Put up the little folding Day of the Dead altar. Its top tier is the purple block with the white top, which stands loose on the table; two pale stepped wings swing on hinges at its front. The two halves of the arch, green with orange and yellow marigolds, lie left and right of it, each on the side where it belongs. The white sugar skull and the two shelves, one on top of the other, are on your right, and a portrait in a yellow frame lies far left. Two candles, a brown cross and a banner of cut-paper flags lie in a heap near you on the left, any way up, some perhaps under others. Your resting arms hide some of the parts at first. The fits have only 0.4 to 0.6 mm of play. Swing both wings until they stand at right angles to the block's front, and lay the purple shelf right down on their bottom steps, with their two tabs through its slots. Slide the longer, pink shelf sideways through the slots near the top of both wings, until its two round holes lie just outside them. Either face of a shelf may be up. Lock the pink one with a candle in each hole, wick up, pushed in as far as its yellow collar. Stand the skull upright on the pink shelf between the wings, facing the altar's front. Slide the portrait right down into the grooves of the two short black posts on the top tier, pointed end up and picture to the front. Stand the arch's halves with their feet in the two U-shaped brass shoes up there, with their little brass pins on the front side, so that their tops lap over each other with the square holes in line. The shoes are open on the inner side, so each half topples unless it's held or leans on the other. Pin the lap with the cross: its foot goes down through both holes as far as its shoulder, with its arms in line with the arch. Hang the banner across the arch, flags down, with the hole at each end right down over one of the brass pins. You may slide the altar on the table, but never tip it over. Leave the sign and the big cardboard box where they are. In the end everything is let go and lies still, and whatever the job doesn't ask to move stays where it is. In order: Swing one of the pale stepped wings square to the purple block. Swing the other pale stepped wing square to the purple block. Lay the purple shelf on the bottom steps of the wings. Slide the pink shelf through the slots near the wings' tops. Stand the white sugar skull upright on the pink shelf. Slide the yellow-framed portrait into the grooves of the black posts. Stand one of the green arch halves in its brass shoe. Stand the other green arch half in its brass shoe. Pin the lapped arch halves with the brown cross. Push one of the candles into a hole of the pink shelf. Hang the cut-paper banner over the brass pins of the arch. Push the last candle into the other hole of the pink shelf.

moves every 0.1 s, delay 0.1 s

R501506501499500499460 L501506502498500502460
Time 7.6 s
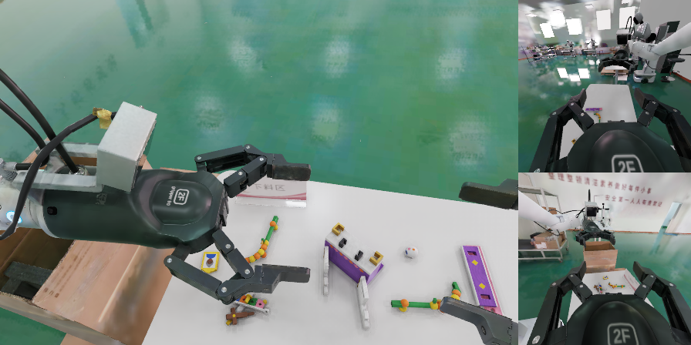C550 R535564275414512550549486586099e613565181 L512566283597515482482498402099e395567248

R501512502497500497460 L502512503495499505460
R503526503494501494466 L505525506490498511467
R504536504493501492486 L506535510486497515486
R506546506491502489500 L508545514484495519500
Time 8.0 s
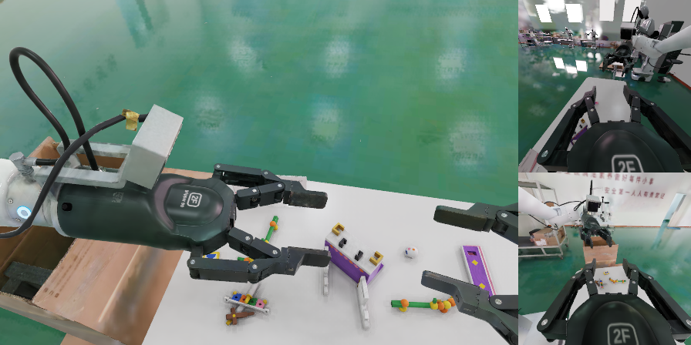C550 R535571276416520550549489587058e613564182 L513574285595523481485485402059e396564250

R507551508489502488500e505487507 L509550515483494521500e508479521
R507553508489502487500e504487510 L510551516485494523500e513478525
R508553508489503487500 L509551517486493524500
R507552507490502487500 L511549516490492524500
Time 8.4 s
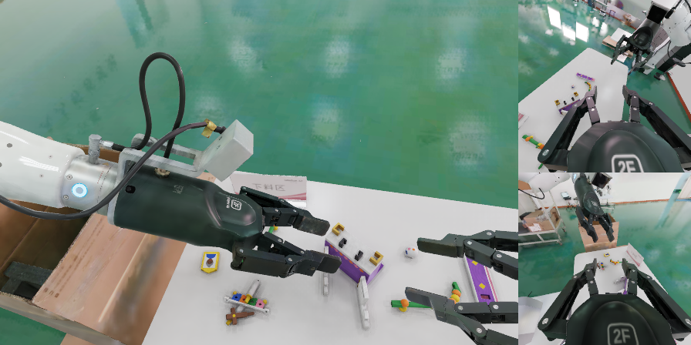C550 R538591279422541548550495586056e614560185 L516595290586548481503458409057e400557259

R506553507490502487500 L511551515493492524500
R506553508490503487500 L511550516497492524500
R506552508491502487500 L511550516498492524500
R506552507491502487500 L511550515501492523500
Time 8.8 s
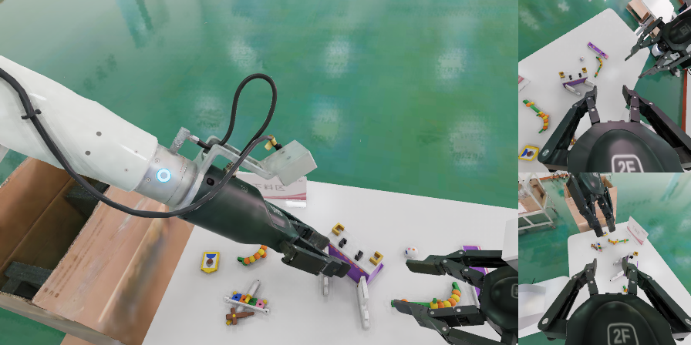C550 R541613282434561543553499585056e613559192 L519616296566573484531454417057e413551269

R506552508491503487500 L511551515504492523500
R506552508492503486500 L512550514507492521500
R506551508493503486500 L513549515508492519500
R505546507495503488500 L511545513509493516500
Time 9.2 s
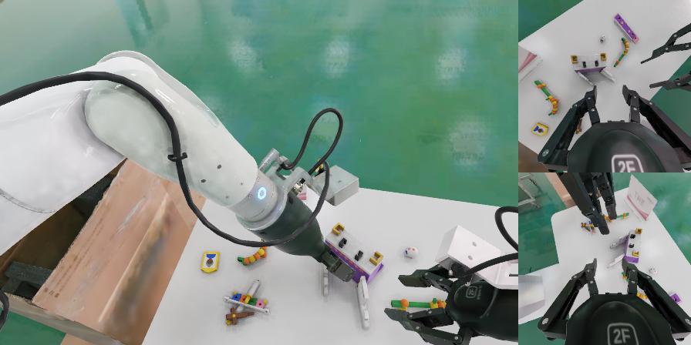C550 R543634286449578536558500582056e609561202 L522637302541591497556472422057e434549277

R504541506495502489500 L510539511509494514500
R502528504497501492500 L507528505506497509500
R502517503498501495500 L505518502503498505500
R502508502 L501509502501499503500
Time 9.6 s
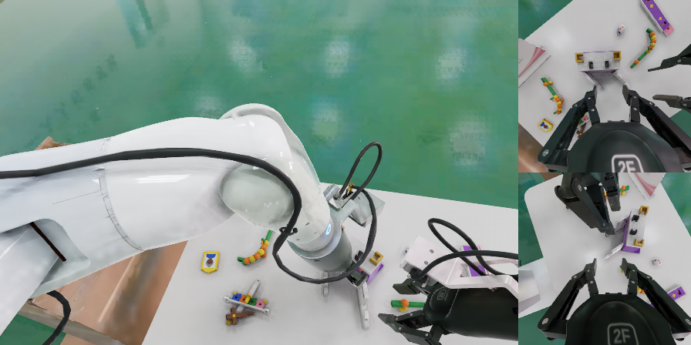C550 R545649288461586533560497580056e604563209 L526650305526596509565489425057e451552277

R500503500 L500503500e504496501
hold
hold
hold
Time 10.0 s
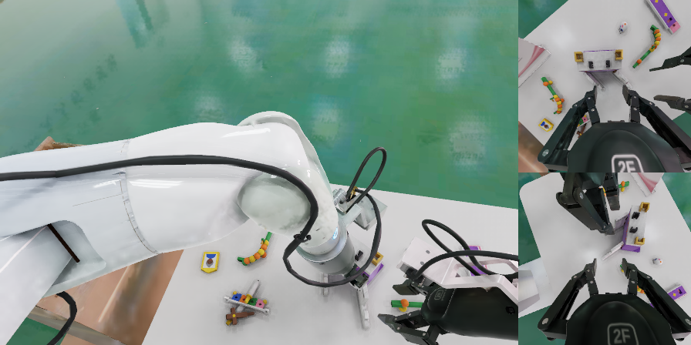C550 R545650288462587532561497579056e603563209 L526652305524597509565491425057e453552277

hold
R500504500500500500460 L500504501501499500460
R500507500501500500460 L501507500501499499460
R501516499500500500460 L502516498501500499460
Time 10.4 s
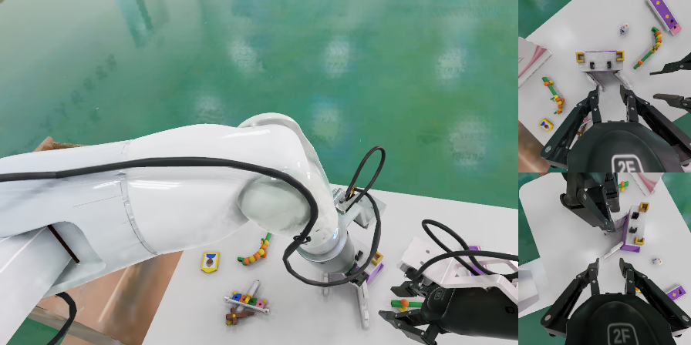C550 R545651288462587533561497579036e603564209 L526652306524596510566491426036e453552277

R501523498500500500473 L501523499501500500473
R501530498500501500485 L501531498501500500486
R501534498 L503533498
R501535498 L503535497501501500500
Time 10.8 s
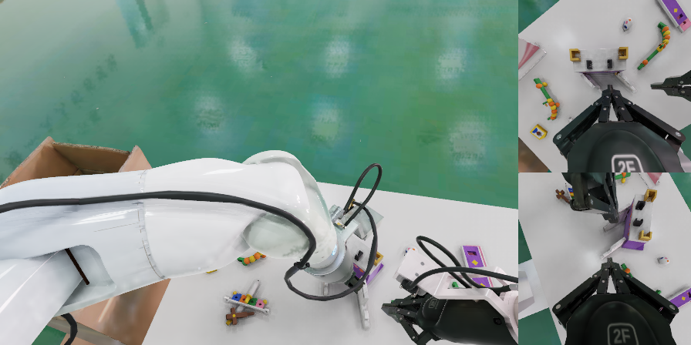C550 R545660288462586533561496579000e601568207 L527662306525596512567492426000e453558275

R500534499 L503534497
R499531499 L502532496
R499527499 L501528497
R499519499 L502519498
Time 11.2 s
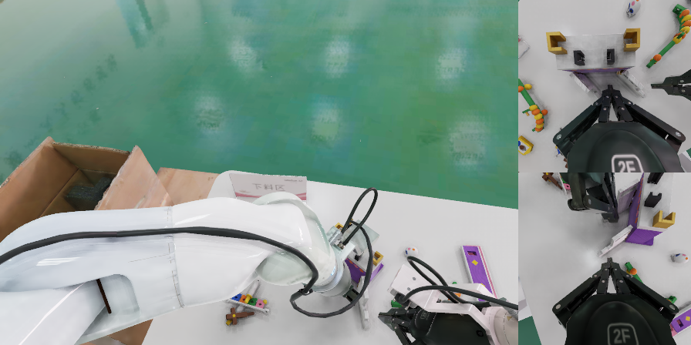C550 R546673288462586533561496579000e598574207 L527675306525596513566493426000e454565272

R499512499 L501512498
R493504500 L496506499
R487501500 L489503499
R483500500 L484502501
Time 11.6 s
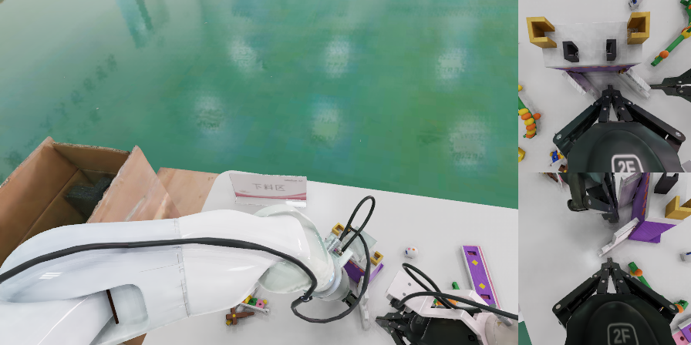C550 R544677288462586533562497579000e595576207 L526679306526596513566492425000e453568270

R482501498 L483502501
R481500499 L482502501
R479500499 L480501502
R478500502 L479501504
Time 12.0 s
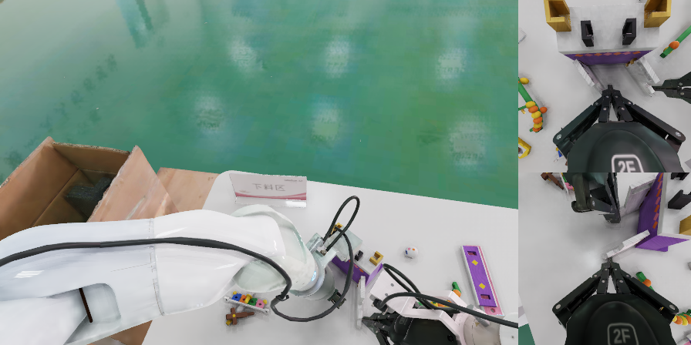C550 R538677288462587533562497579000e594577208 L520679307525596513566493425000e448568271

R478500504 L480502505
R481500506 L483501506
R484499507 L486501506
R490499505 L491501505
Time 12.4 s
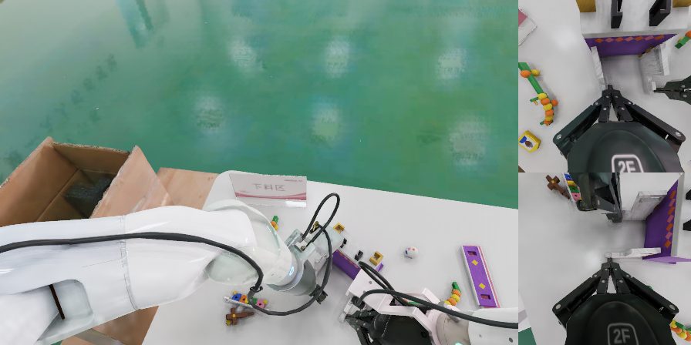C550 R530677289462586533561497579000e590578211 L513679309525596513566493425000e442567271

R494500503 L495500504
R498501502 L498500501
hold
hold
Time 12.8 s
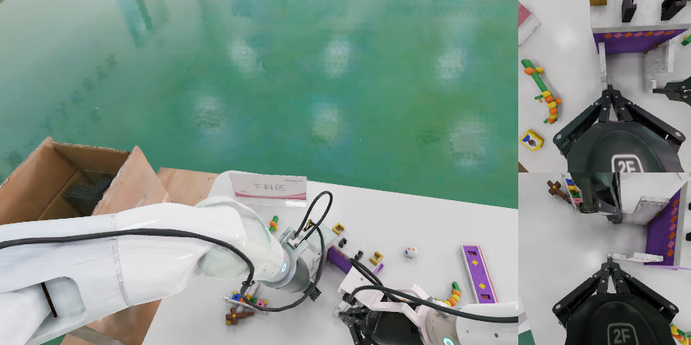C550 R527677291462586533561497579000e589579212 L510679310525596513566493425000e440567271

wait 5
R501495498 L502494498
R503490496 L504489496
R510478494501501500500 L506478493498503499500
R517469492501502500500 L506471489496506498500
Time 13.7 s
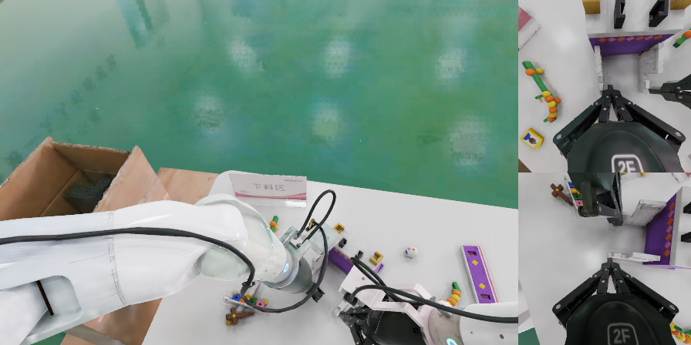C550 R528673289462586533562497579000e592577210 L512675308526596511564491424000e438565272

R533471502502508501540 L502479490495513495500
R544477510503514503540 L496494490495519492500
R551485514504517504540 L490502492494514487500
R550489515504518505538 L492502491492509484500
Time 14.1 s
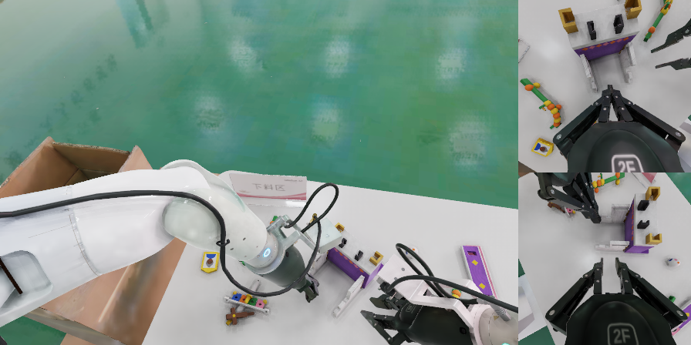C550 R544663292465583543574496567039e600574201 L513670304538592497541480411000e430563271

R551494515504518505526 L491504490491501480500
R550496515505518505514 L494502488491496476500
R552500515506519504500 L490505486493489474500
R553501515506520504500 L491504485494485471500
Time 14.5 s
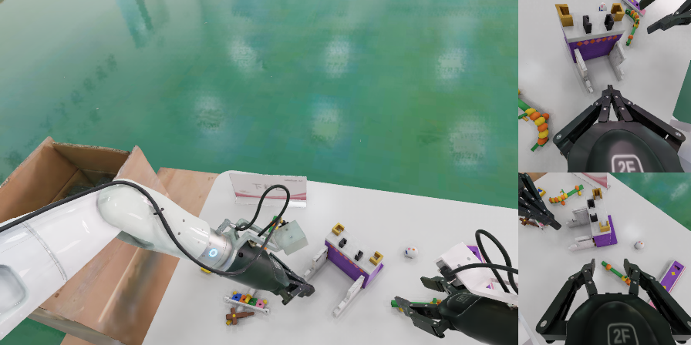C550 R562661297471578556587497549064e605574191 L511670302562578490532463413000e420571262

R553502514507521502500 L487507484501484472500
R553503514508521501500 L489505484507482473500
R550507512508522499500 L488507480514484481500
R553510513507525498500 L491505481521486488500
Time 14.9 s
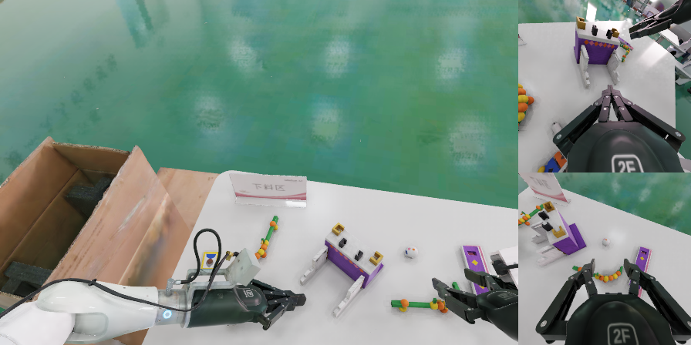C550 R583662303489571570598497519064e603579181 L506672298587549510533459415000e412589240

R542511511506521496500 L493504484522488494500
R536511510504519497500 L494505485519490497500
R525510506502513498500 L498501491513493498500
R516508503501508499500 L501500494507496499500
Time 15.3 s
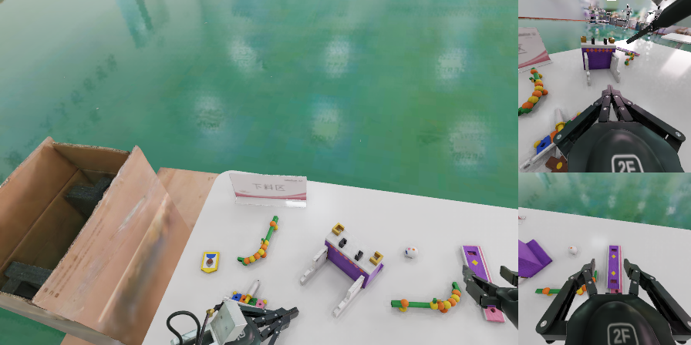C550 R601667307514565574599492488064e590592177 L502674292586534538544486412000e416599218

R508504500501504500500 L502499497503498499500
R503501499 L501500497
hold
hold
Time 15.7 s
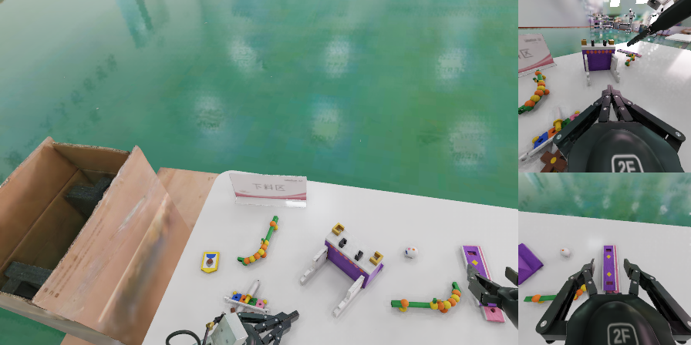C550 R602668307516565574599492485064e587594177 L503673292586532540546488412000e418601216

hold
hold
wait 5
R500509506500500499491
R501518512500500499491
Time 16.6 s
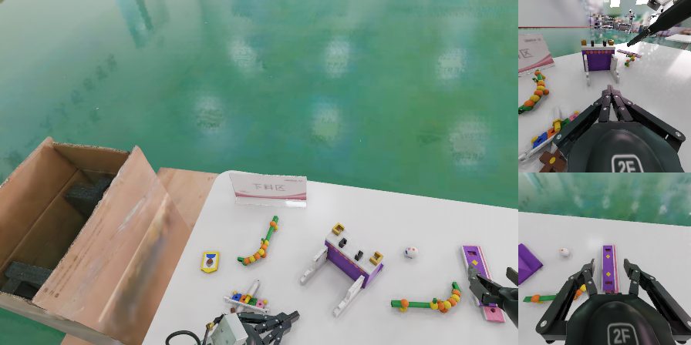C550 R603669307517565574598492484063e586594178 L503673292586532540546488412000e418601215

R498520516500499499493
R499516517
R498511513
R498506510
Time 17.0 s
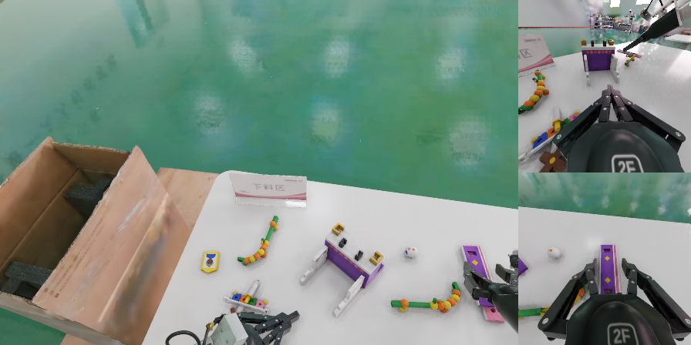C550 R605676312518565574598491484056e584595184 L503673292586532540546487412000e418601215

R497503506
R497500503
R497500501500499500460
R498500501500499500460
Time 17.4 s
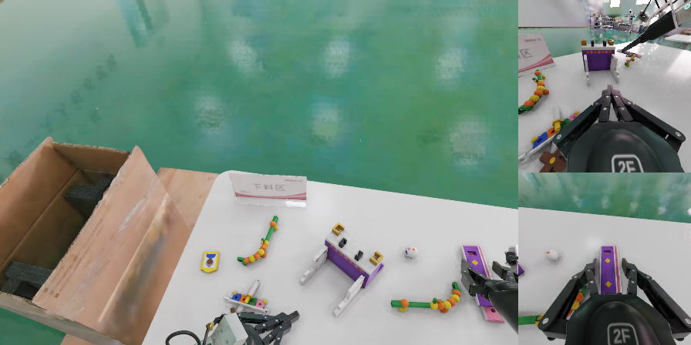C550 R604677314518565574598491484050e584594187 L503673292586532540546487412000e418601215

R499499501500499499471
R500499501500500499481
R498499501500500500481
R497500501500500501481
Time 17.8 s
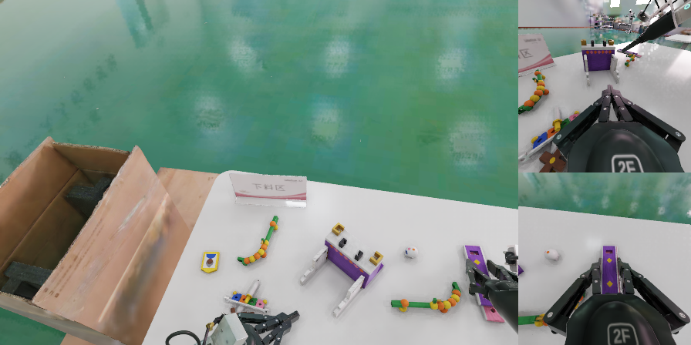C550 R605677314518565574598491484035e584594187 L503673292586532540546487412000e418601215

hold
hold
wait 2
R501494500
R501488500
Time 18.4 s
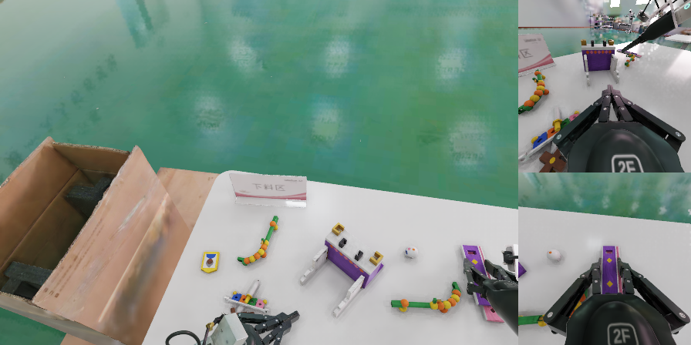C550 R604677314517565574598491485035e584594186 L503673292586532540546487412000e418601215

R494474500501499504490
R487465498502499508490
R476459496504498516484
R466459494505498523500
